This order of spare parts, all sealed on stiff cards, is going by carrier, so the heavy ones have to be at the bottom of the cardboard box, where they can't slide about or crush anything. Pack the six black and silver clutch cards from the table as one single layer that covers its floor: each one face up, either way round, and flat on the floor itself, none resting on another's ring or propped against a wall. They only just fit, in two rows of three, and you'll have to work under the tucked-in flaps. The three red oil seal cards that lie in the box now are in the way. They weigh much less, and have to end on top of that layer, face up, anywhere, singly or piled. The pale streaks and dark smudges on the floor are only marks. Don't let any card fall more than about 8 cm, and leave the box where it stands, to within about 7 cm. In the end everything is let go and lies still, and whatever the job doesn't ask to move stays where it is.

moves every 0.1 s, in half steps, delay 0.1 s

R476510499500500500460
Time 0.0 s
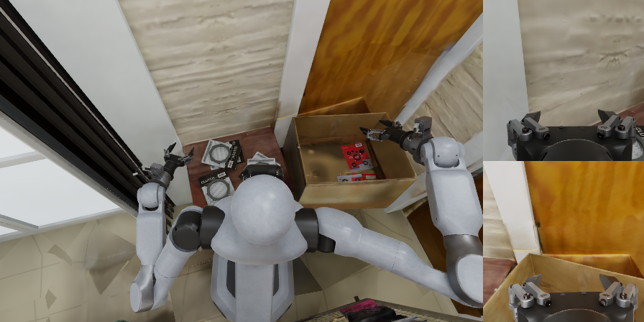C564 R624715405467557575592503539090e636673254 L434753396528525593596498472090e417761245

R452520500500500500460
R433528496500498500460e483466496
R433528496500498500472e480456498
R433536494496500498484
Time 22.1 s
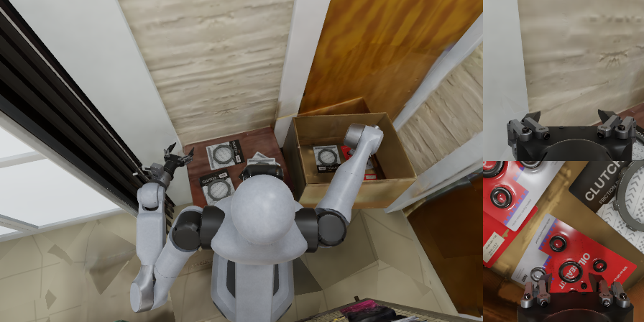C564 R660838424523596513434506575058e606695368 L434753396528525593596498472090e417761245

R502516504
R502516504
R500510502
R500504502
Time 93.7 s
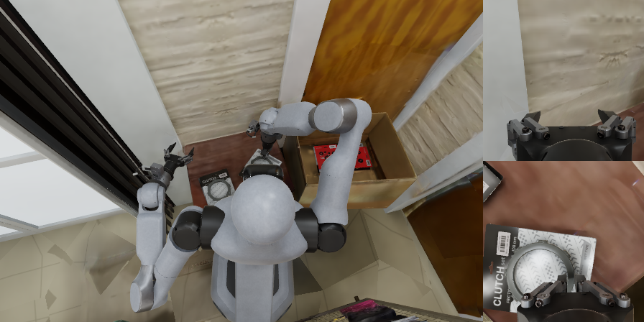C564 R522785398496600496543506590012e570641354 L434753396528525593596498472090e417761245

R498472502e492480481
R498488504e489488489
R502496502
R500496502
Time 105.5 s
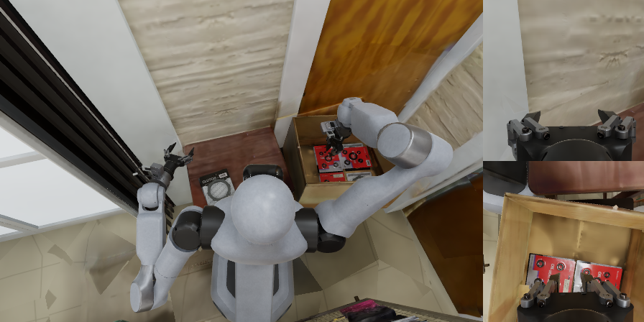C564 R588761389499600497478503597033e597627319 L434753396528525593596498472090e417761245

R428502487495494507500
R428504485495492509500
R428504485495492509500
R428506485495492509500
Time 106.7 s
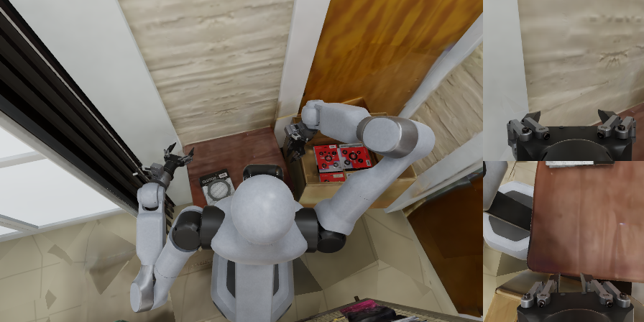C564 R543763381481597487463505593033e592629328 L434753396528525593596498472090e417761245

R428512491495492511500
R430514488495492511500e502522536
R428514489497492510500e505524538
R428514489495492511500
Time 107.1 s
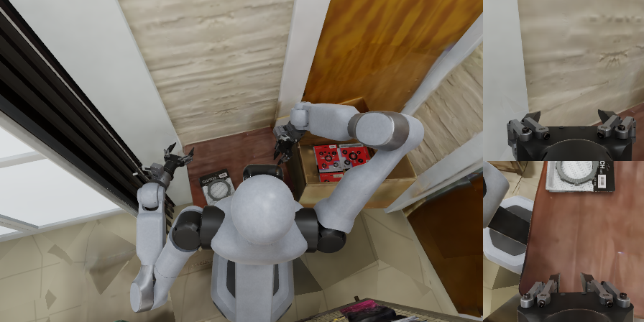C564 R529765379475595483458505591033e590632335 L434753396528525593596498472090e417761245

R428514489495492511500
R430516490495492511500
R430516488495492509500e495532543
R428516491495494509500e499536544
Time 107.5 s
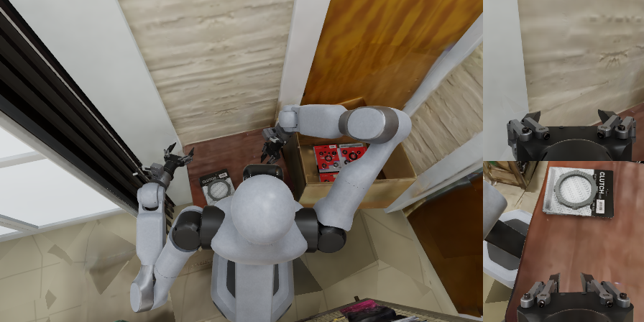C564 R514768376469593478453505588033e588636343 L434753396528525593596498472090e417761245

R426516491495494511500
R428516491497494510500
R430516488497492510500
R430516488497492508500e491542543
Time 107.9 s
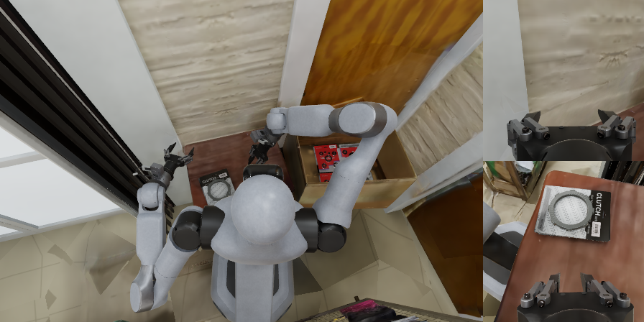C564 R500771374464590474449504586033e585642351 L434753396528525593596498472090e417761245

R430516490495494509500e494548547
R426514489495494509500
R428516491497496508500
R428516491497496508500e482546538
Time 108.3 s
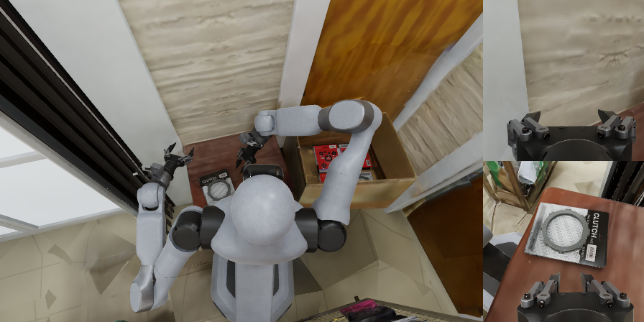C564 R485773372460587470445504584033e581650359 L434753396528525593596498472090e417761245

R434514490497496506500e491554539
R455508493
R463506494500496502500
R466508498e494534521
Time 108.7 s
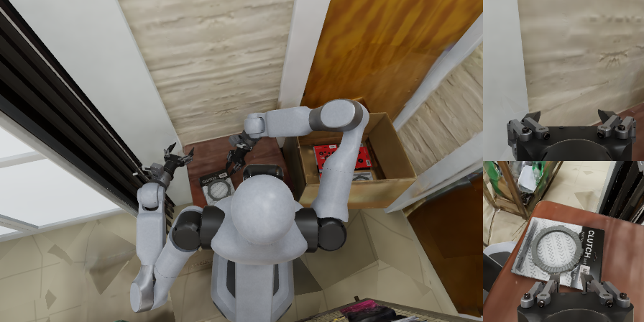C564 R474776370458585468443503582033e578658365 L434753396528525593596498472090e417761245

R465508494498498502500e503544524
R469506494
R478504499
R482504498e504528514
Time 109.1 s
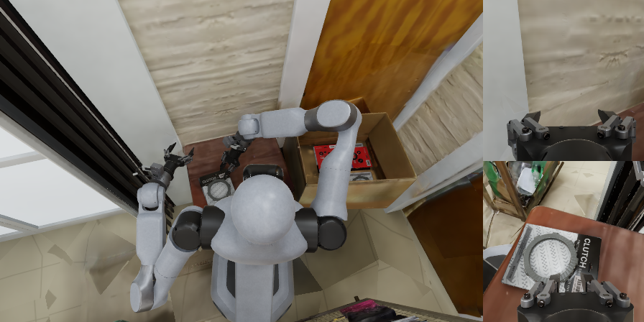C564 R468777369457584467442503581033e576663369 L434753396528525593596498472090e417761245

R484504498e512534515
R483502496
R486502498
R488504497e505526509
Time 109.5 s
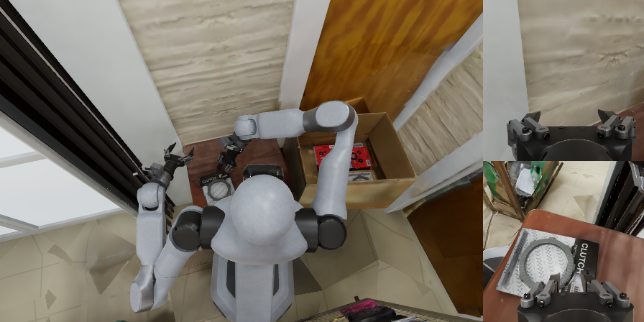C564 R465778369457584467442503582033e576668371 L434753396528525593596498472090e417761245

R490502497e511532511
R494500499
hold
hold
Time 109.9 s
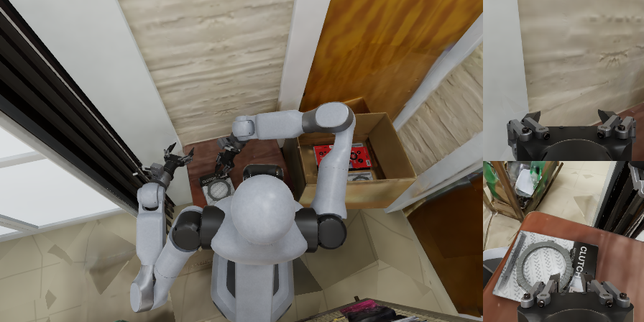C564 R463778368457584467442503581033e577672373 L434753396528525593596498472090e417761245

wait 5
R493518493
R486532488
R484538484
R486530488500500498500e494540515
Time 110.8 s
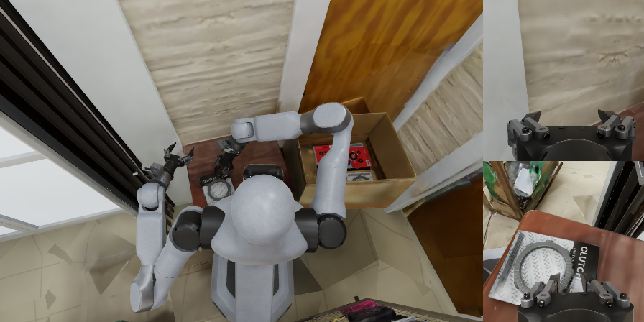C564 R461782367457584467442503582033e576674374 L434753396528525593596498472090e417761245

R489524491e502544514
R489516489
R491512495
R492512497
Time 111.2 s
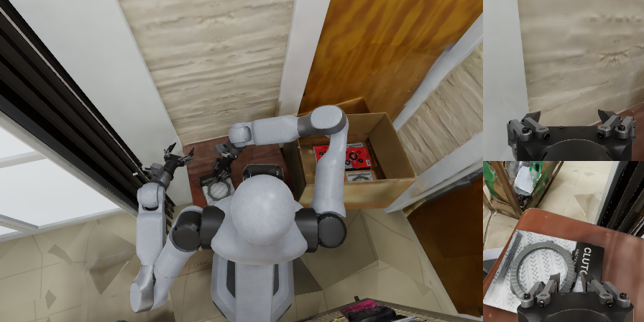C564 R459786365458584467442503582033e575681376 L434753396528525593596498472090e417761245

R491514495e503534508
R493516495e505540509
R491510493
R494504499
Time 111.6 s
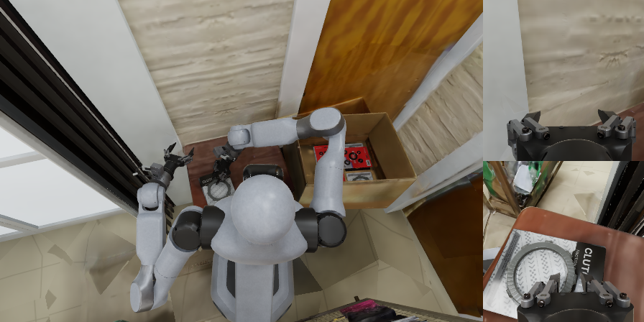C564 R458789364458584467442503581033e575686377 L434753396528525593596498472090e417761245

hold
hold
hold
R498500498500500500467
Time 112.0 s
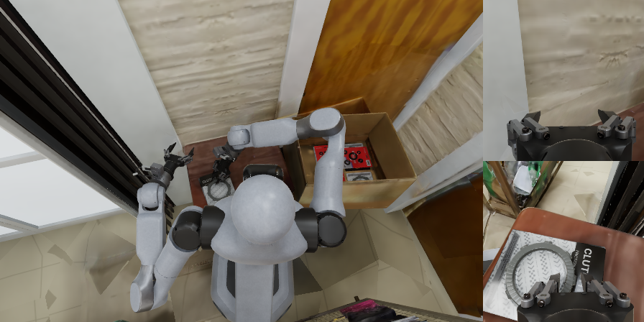C564 R458789364458584467442503582033e575686377 L434753396528525593596498472090e417761245

R500500498500500500467
R500500498500500500477
R500500500500500500487
R500500500500500500487
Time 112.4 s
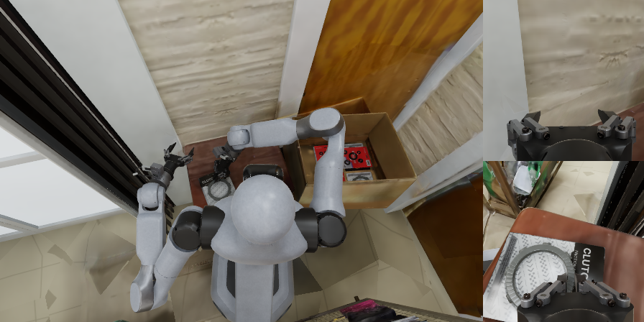C564 R458789364458584467442503582013e575686377 L434753396528525593596498472090e417761245

R500500498500500500487
R502478502
R506458503
R516440512
R524436519
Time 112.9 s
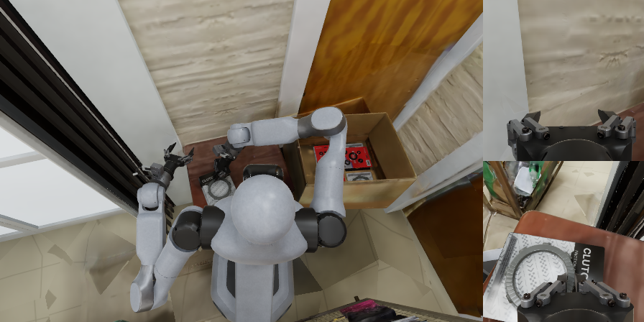C564 R459785365458584467442504582013e576684376 L434753396528525593596498472090e417761245

R525444521
R520452518
R511472507
R502486504
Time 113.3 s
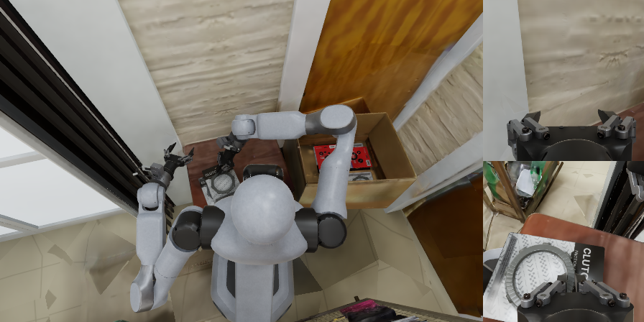C564 R463775368458585467442503582013e581678374 L434753396528525593596498472090e417761245

R500496498
R500496500
R500496500
R500496500
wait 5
R525488505
R548478510
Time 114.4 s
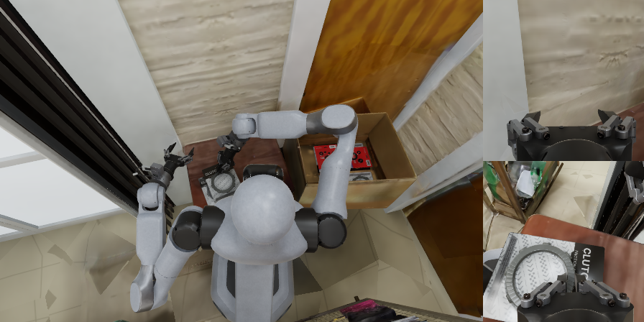C564 R464774368458584467442503582013e583677373 L434753396528525593596498472090e417761245

R562474515502502498490
R564474510500504498490
R564472510
R564474512500504500490
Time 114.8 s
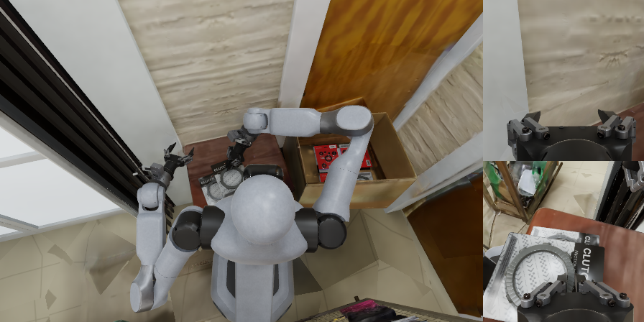C564 R476768371457584467444504583013e593673369 L434753396528525593596498472090e417761245

R564474512502506500490
R566474510502506498490
R566472510500506498490e548472460
R564472512500506500490e545472458
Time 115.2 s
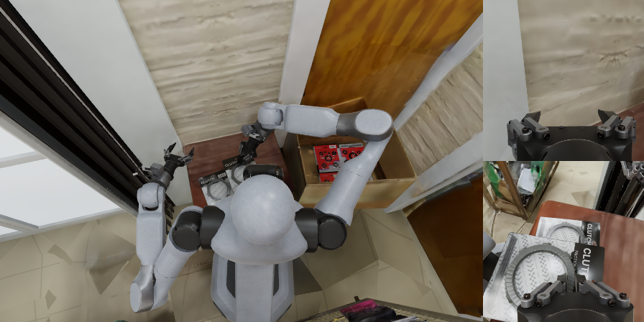C564 R488762374456585469447503585013e605670362 L434753396528525593596498472090e417761245

R564474514500506500490
R564474510500506498490
R564474512500508498490
R564476512502508500490
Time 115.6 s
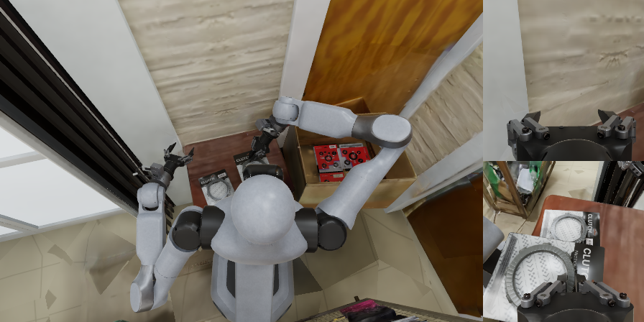C564 R501756377455585471451504587013e614666353 L434753396528525593596498472090e417761245

R566478514502508500490
R566480512500506498490e535486455
R566482514500506498490e529484456
R569482518500508500490
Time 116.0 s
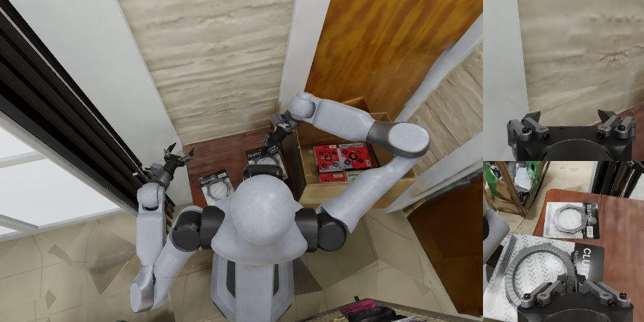C564 R514751380454585473455504589013e622665344 L434753396528525593596498472090e417761245

R571484520500510500490
R569486518500510500490
R569486518502508500490e521488457
R569488518502508498490e515482460
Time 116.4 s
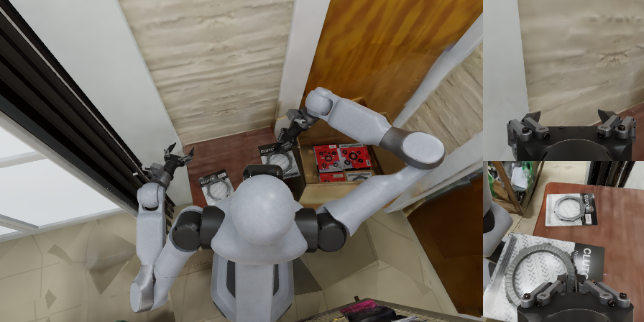C564 R528748383453585476460504592013e629665336 L434753396528525593596498472090e417761245

R571490518500508498490
R573494517500508500490
R573496519500510500490
R571496520500508498490e508488469
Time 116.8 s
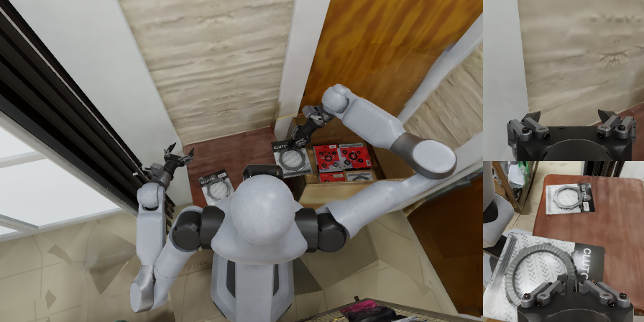C564 R542746386452585479465504593013e633665328 L434753396528525593596498472090e417761245

R571498520500508498490e503480473
R573500519500508498490
R573502517500508500490
R573502517500508500490
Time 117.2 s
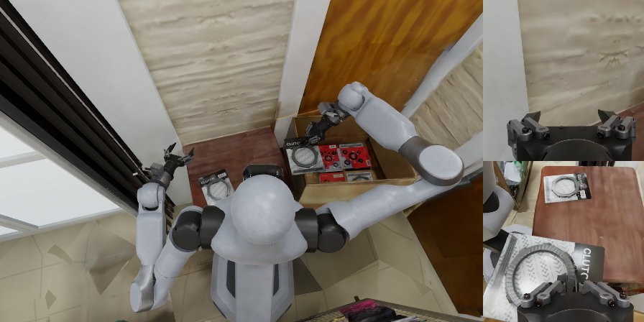C564 R556745390451585481469504595013e635664323 L434753396528525593596498472090e417761245

R571500518500506500490e498482482
R571500520500506500490e490472487
R575502521502506496490
R575502517500506498490
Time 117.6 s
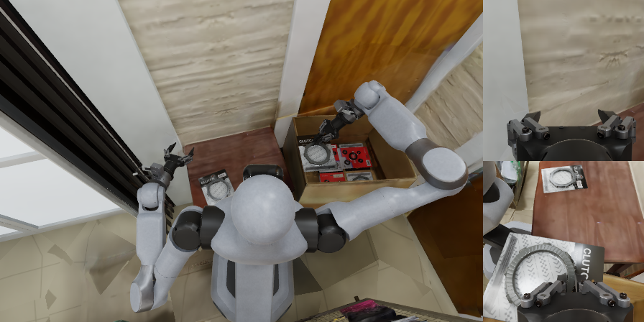C564 R570745393450585482472503596013e636662320 L434753396528525593596498472090e417761245

R573500517
R575502519e481472506
R573508517e464452516
R579508519
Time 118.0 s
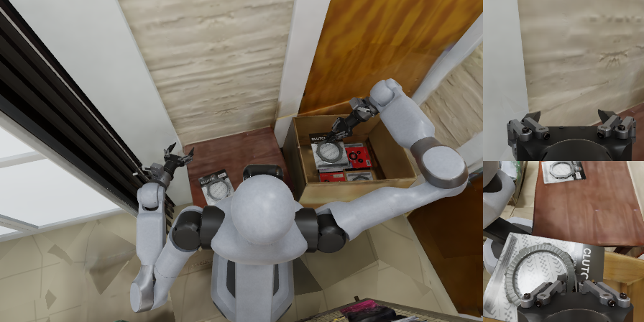C564 R584745396449584483473503596013e635661320 L434753396528525593596498472090e417761245

R570528516
R562544513
R533564506e489506529
R513572505e486502532
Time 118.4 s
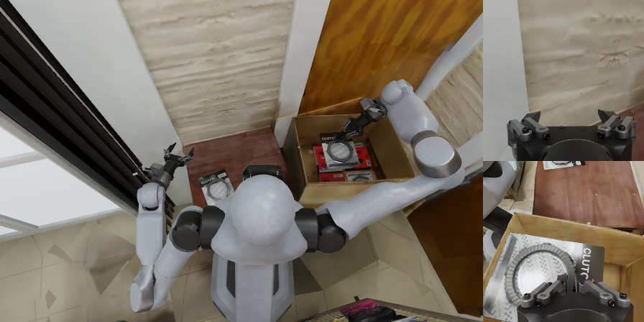C564 R596751399450585484474503596013e631657324 L434753396528525593596498472090e417761245

R500574498
R493576493
R487576493
R487576493
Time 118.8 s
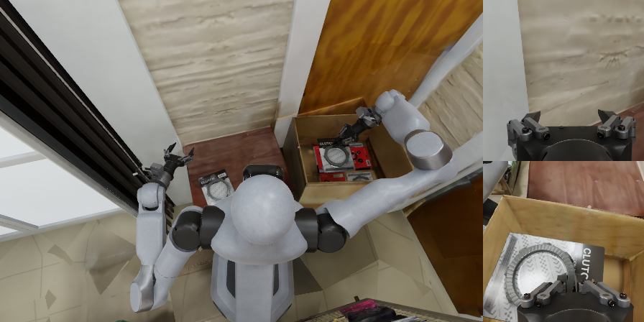C564 R596765400450585484475503597013e630660330 L434753396528525593596498472090e417761245

R487576493
R487574493
R487574493
R487574493
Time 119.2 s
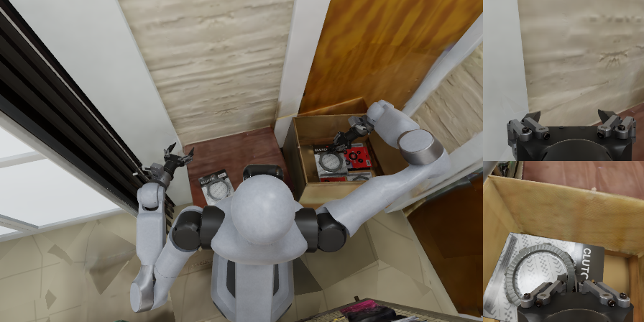C564 R594779400450585484475503597013e629664335 L434753396528525593596498472090e417761245

R487574493
R487574493
R487574495
R490574497e505546522
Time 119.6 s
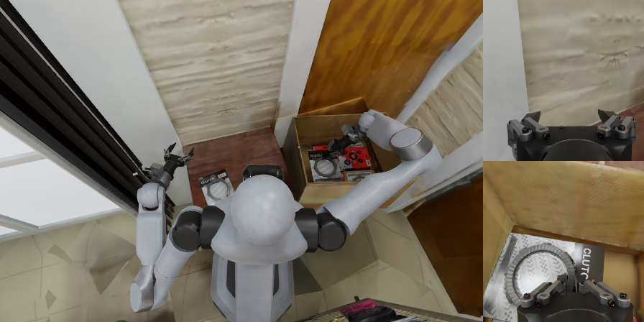C564 R591794399450585484474503597013e628670341 L434753396528525593596498472090e417761245

R489574495e506550519
R488574497
R487574493
R487574492
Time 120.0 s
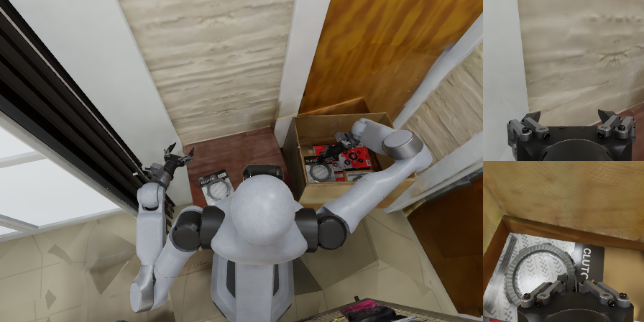C564 R588808399450585484475503597013e629679345 L434753396528525593596498472090e417761245

R482570482
R479566474e505538507
R471560461e510532499
R466554454
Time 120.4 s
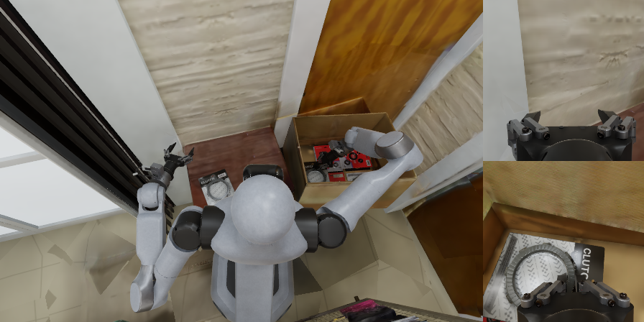C564 R585821396451585484474503597013e628686349 L434753396528525593596498472090e417761245

R464548450
R468542451
R479530460
R486528471
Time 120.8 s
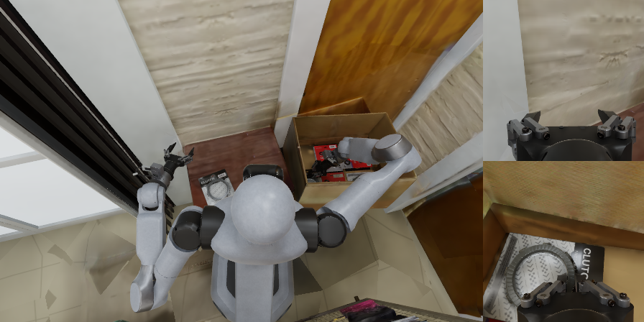C564 R579830388450585484474503597013e628689349 L434753396528525593596498472090e417761245

R492532481
R492532481
R492518487
R497516492
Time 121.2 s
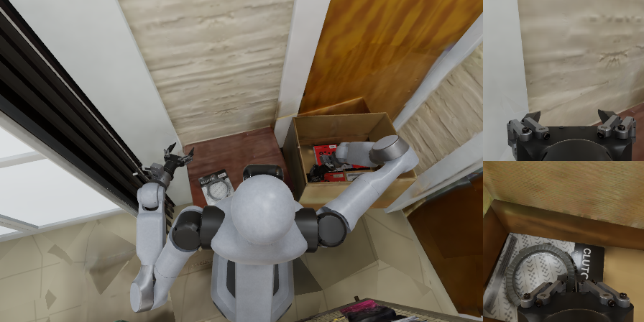C564 R577835385450585484475504597013e628692350 L434753396528525593596498472090e417761245

R497518494e504516500
R497520494e504518500
R500518498
R502518498
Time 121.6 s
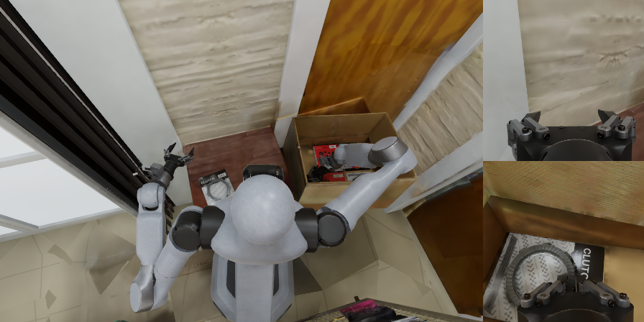C564 R576837385450585484474504597013e628694350 L434753396528525593596498472090e417761245

R502518498
R500514498
R500508498
R500504498
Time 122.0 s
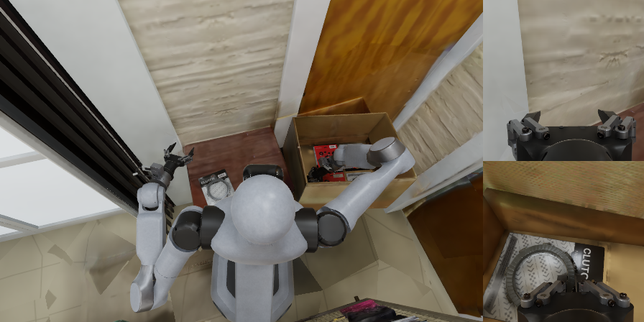C564 R577840384450585484475504597013e628696351 L434753396528525593596498472090e417761245

hold
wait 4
R500500498500500500522
R500500498500500500522
R500498498500500500518
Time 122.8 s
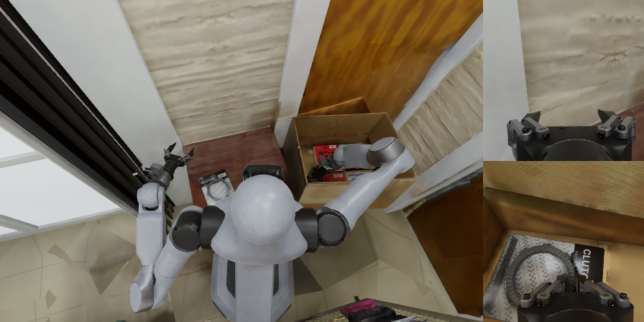C564 R576840384450585484474504597021e628696351 L434753396528525593596498472090e417761245

R500498498500500500505
R500470500
R502444502
R500412504
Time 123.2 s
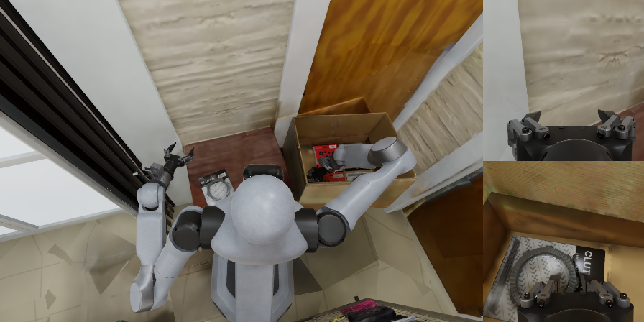C564 R577837384450585483474504597032e629693349 L434753396528525593596498472090e417761245

R498392500
R496380502
R496378502
R496378500
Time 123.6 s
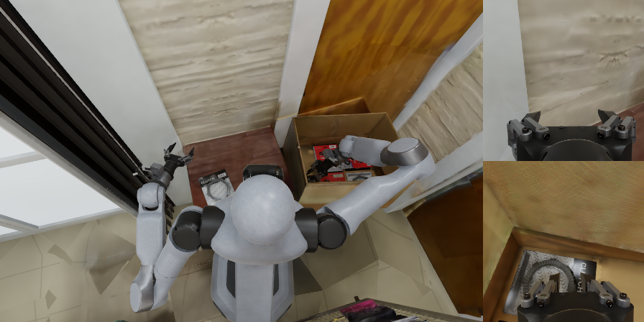C564 R577816384451585483474504596032e633681340 L434753396528525593596498472090e417761245

R496378502
R496380502e503440443
R496380502e499440446
R496380500
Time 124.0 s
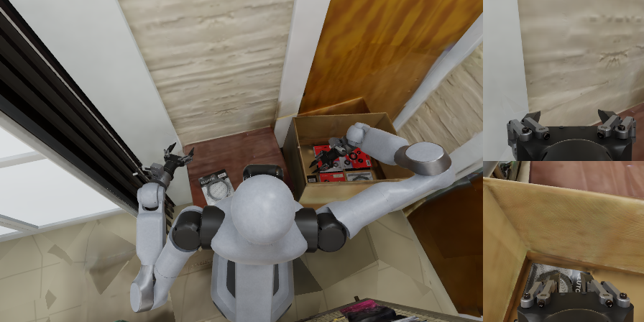C564 R577791384450585483474504597032e636669327 L434753396528525593596498472090e417761245

R494380501
R479384494
R467388490
R449420482e477450473
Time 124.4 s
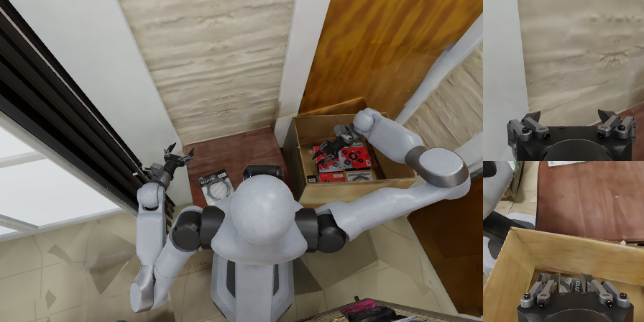C564 R574768383450585483475504597032e635660318 L434753396528525593596498472090e417761245

R441452481e473452489
R459480481
R455492481
R439500479500498500500
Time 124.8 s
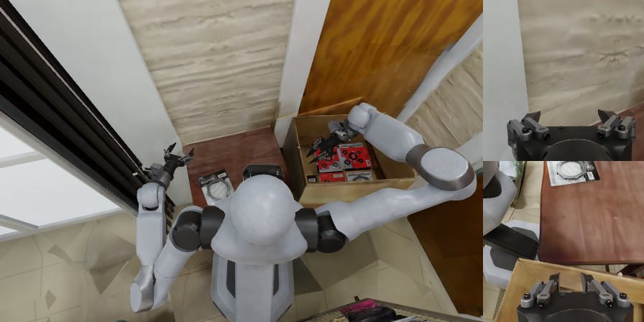C564 R564759380450585484475504597032e631653314 L434753396528525593596498472090e417761245

R428504472
R430508470
R432512470498496500500
R430512470
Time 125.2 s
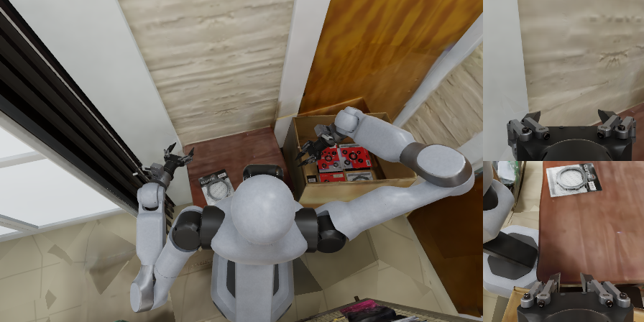C564 R551760376450585484474503596032e629650317 L434753396528525593596498472090e417761245

R432514470500496500500
R432516470
R432518470498496502500e468484534
R432518470
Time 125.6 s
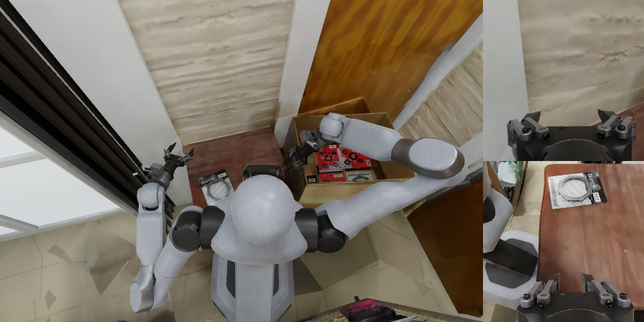C564 R537762372450585483472502596032e624647322 L434753396528525593596498472090e417761245

R434520470498496500500
R434520470
R434520470500496500500
R434520470
